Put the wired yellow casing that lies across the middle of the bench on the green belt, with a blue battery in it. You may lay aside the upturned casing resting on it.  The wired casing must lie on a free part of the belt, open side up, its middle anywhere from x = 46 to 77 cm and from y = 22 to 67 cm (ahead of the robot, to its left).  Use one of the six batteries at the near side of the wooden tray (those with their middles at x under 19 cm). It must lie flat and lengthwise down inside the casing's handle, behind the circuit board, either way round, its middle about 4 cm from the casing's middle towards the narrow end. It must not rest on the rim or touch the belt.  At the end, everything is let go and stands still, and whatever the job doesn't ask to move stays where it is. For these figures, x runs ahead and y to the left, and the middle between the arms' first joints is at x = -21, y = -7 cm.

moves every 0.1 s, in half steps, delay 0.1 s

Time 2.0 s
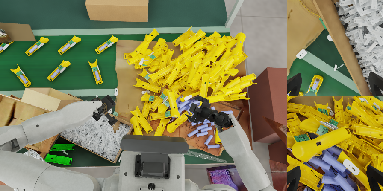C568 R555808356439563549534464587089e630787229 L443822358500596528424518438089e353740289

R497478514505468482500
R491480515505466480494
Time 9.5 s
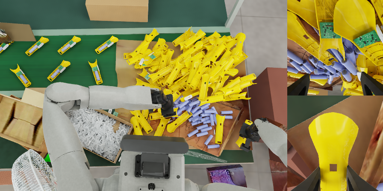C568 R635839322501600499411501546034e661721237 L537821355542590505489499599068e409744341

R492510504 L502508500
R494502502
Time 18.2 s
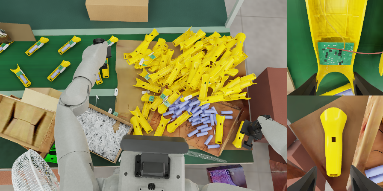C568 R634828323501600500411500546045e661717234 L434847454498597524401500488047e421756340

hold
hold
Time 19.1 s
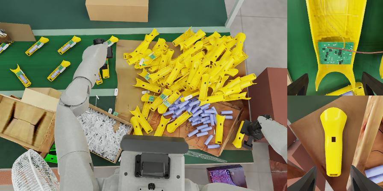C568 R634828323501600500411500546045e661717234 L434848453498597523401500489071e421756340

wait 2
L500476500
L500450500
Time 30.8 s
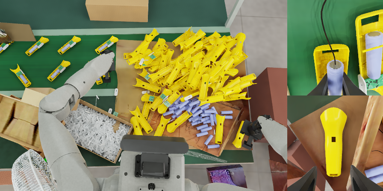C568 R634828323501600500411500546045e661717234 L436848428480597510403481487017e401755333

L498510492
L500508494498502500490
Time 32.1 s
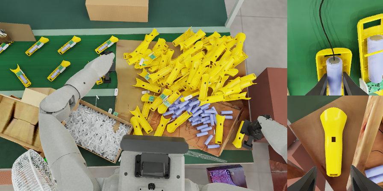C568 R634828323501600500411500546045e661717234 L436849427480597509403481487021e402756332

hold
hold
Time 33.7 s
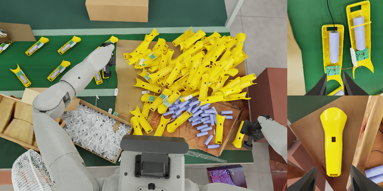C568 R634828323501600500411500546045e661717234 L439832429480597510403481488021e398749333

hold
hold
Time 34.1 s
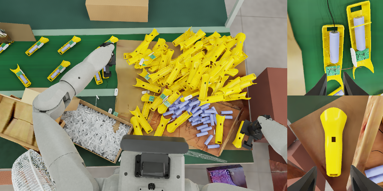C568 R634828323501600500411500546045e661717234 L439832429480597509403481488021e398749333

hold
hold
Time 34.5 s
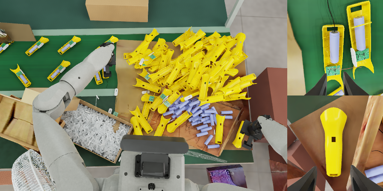C568 R634828323501600500411500546045e661717234 L439832429480597509403481488021e398749333

hold
hold
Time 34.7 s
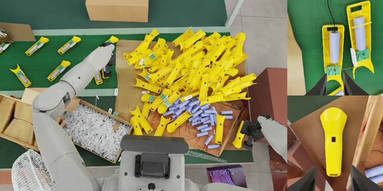C568 R634828323501600500411500546045e661717234 L439832429480597509403481488021e398749333

done
